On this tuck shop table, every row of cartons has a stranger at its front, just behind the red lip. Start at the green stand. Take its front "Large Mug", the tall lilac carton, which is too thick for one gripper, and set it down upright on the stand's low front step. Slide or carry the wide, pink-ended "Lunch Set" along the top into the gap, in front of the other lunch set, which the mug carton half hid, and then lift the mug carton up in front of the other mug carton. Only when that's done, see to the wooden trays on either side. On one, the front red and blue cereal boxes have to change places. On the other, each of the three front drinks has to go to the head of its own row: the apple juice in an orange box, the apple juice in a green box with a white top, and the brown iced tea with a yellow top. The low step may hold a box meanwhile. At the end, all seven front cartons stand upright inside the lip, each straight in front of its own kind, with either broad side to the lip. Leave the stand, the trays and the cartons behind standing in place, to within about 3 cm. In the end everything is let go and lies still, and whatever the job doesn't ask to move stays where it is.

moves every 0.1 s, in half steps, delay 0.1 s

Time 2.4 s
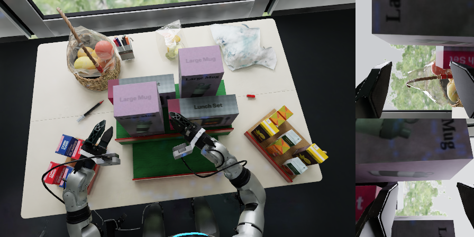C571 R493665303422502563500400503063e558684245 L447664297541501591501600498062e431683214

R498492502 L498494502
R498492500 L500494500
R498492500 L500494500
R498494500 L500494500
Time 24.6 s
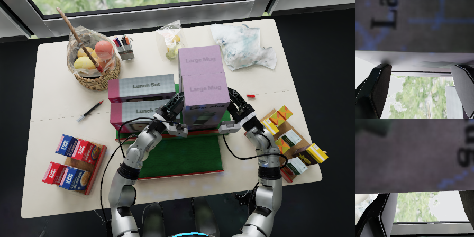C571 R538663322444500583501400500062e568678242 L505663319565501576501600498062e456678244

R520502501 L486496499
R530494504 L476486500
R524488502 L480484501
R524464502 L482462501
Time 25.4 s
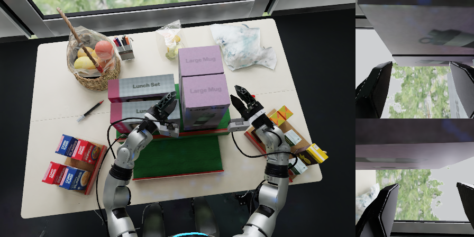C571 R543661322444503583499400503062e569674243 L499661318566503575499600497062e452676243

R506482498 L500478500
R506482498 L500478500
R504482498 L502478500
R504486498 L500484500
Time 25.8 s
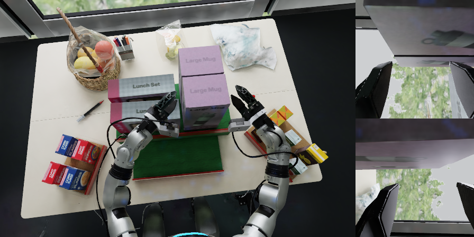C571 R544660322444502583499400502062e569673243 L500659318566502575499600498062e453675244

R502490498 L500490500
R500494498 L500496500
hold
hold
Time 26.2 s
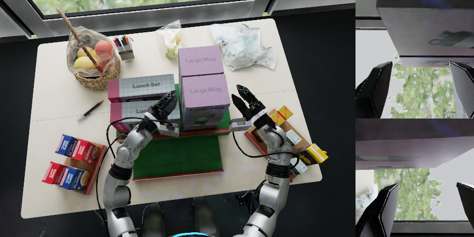C571 R544659322443501582500400501062e569673242 L500658318566501575499600499062e453675244

hold
hold
R514510495499500512500 L477502490495502486500
R529520488498498526500 L453504481490506471500
R537524484498496536500 L442504470487510459500
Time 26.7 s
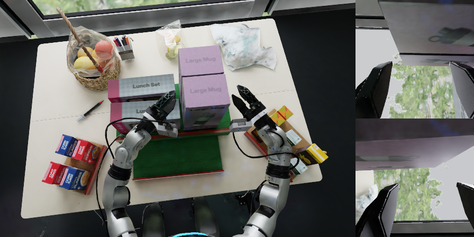C571 R546660321443498582506400502062e570675242 L495659317566499576506600495062e451677242

R537522482497496540500 L444500466487514455500
R535520484497496540500 L444498466487514455500
R533520484497494540500 L442498468487514455500
R533520484497494540500 L440502472485512455500
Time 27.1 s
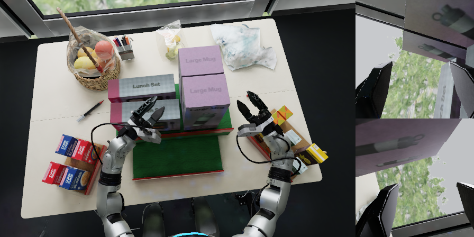C571 R552664318444487581529404504062e570678239 L485660312569488571531594486062e446681237

R533524484497496540500 L442504472485512455500
R531526484497496540500 L440506472487504453500
R531526484497498538500 L436508472489496453500
R533526484495502538500 L438506470491492455520
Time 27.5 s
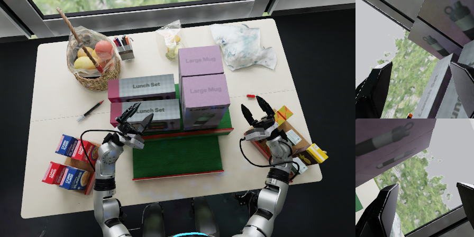C571 R558667316447474581551414506062e569681238 L473663308565476572555580477062e443686231

R533526484495504538500 L442500472493492455520
R529522484495506538520 L444502474491492455511
R529520486497506538520 L443506476491492453500
R527518488497506538511 L447510476491488455500
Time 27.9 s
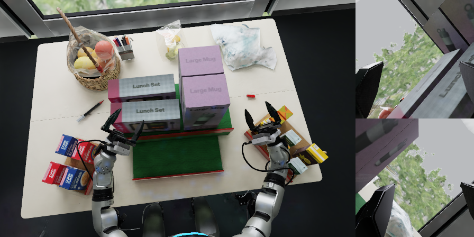C571 R564672313457466584570429506080e569686235 L462664303552464577576561477081e442692223

R527516490497506538500 L449512479491484457500
R525520488496508536500 L453512479491478461500
R525518490496510536500 L457512481490476463500
R521518489494514534500 L459514481490474465500
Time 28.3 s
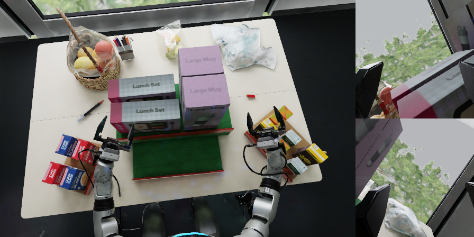C571 R569675311471459586585447503081e567692231 L453666300532458585591539486081e442696216

R521518491494516532500 L461518483490472465500
R517516491492518532500 L461520483488472465500
R516514493492518532500 L463522483488472465500
R515516493492518532500 L461524483488468471500
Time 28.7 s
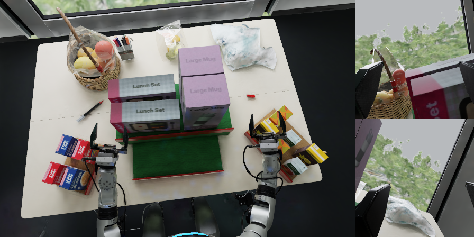C571 R574678309490458590593465494081e566696225 L445668298506459591598518501081e444700211

R515514493492518532500 L461528481488464475500
R513516493490520527500 L461530481485462479500
R510514495488522525500 L463532482485462481500
R506514494488524523500 L461534481485462483500
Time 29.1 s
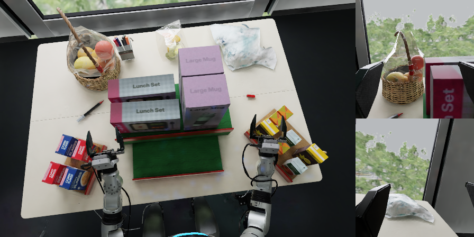C571 R577679308510462592597482482081e564700222 L437672295479466592597502523081e447703209

R504514494487526521500 L461536481485462483500
R504516494485528521500 L461536479485460483500
R502516496485526519500 L461534479485460483500
R498516496485526519500 L463530482485460485500
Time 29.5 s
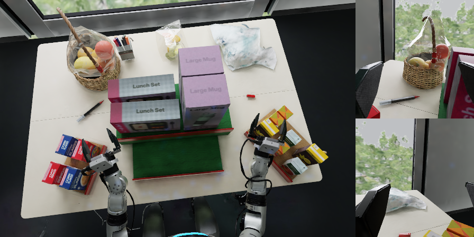C571 R580681307531472591594495466081e561702221 L429678292453478586588492546081e450704211

R496512498485526519500 L465530482485460487500
R496512496483526517500 L469530482483460489500
R498514496481528513500 L469530482481458491500
R500520494481528511500 L469534482478458493500
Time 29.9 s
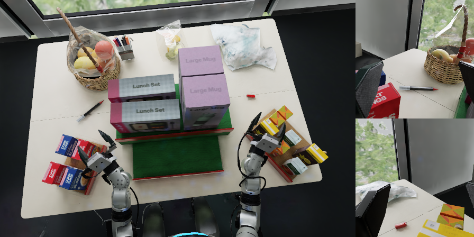C571 R581682307550485585587504450081e557702224 L423681290432490573573488567081e454705216

R502522494479530511500 L469536482478458493500
R505526492479530509500 L469536482478458493500
R505526492479530509500 L469534482478458493500
R509528491480528507500 L471532482480460495500
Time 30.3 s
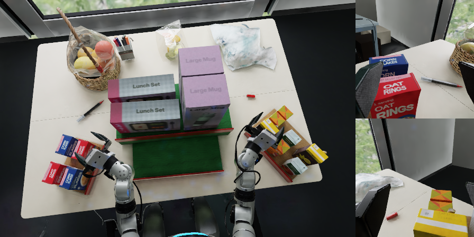C571 R583685306565498576576505435081e553702228 L417686287416503553553491584081e458703222

R509528493482524505500 L477528484482466497500
R507526492484520503500 L483524487484472497500
R500516496490512499500 L493514491490484501500
R498512498492510499500 L496510494490488501500
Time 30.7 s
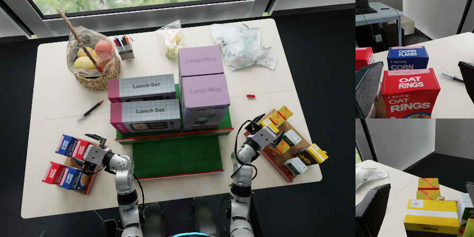C571 R585690305574508566566503425081e550701232 L412691285408511537537496593081e460701227

R496512498492510499500 L496508494492488503500
R496514498492510499500 L496508496492486501500
R498516498490510499500 L494510496490484501500
R498514498490510499500 L494508496492484501500
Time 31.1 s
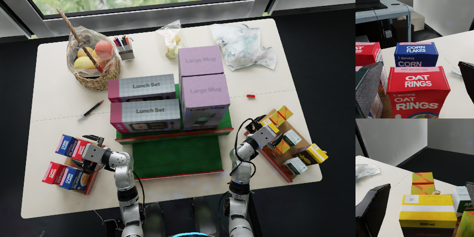C571 R586692304578513561561502421081e548700233 L410693284405514528528499596081e461700230

R496508500492506497500 L498504496494490504500
R494502500496502496500 L504500498496496506500
R492498501498500494500 L508496501498500506500
R490496501498500494500 L508494503497502508500
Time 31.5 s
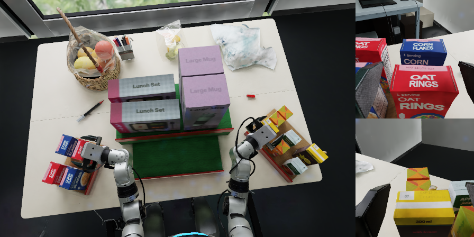C571 R587694303580516558558500419081e548700234 L409694283404517522523500597081e461699231

R490496503498498494500 L508492505497504508500
R488494503500498494500 L508492505497504508500
R490496503 L508494503498502506500
R494496502 L504496500
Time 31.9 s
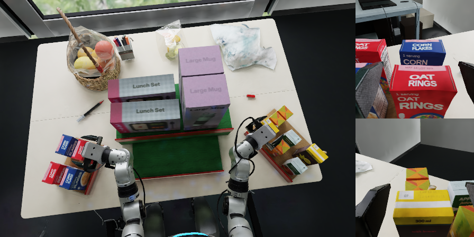C571 R586693304581515557558499419081e547700234 L410693283404515523523502597081e461699231

hold
hold
hold
hold
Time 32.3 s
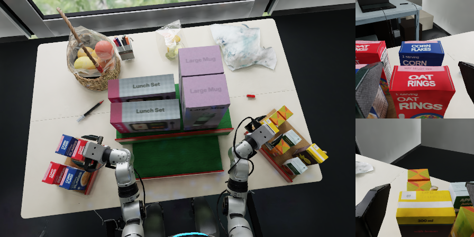C571 R586693304581514558558499419081e547699235 L410693283404514523524502597081e461699231

R498512500491500511500 L496518504
R496522502482500523500 L494534506500496500500
R496536506482498527500 L491548507
R500548506487498521500 L492552505
R506562506491500513500 L490550505
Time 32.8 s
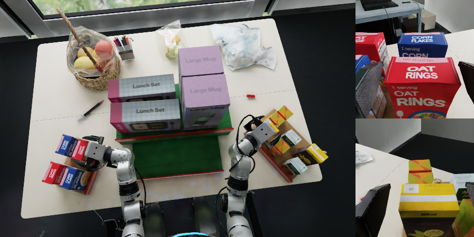C571 R586698304579527555558498419081e546698236 L409700284403513521522503598081e462699231

R505560508497500508500 L492548503
R506544504 L494536502
R504522502500500500462 L496520500500500498470
R502506500500500500462 L498508500500500498470
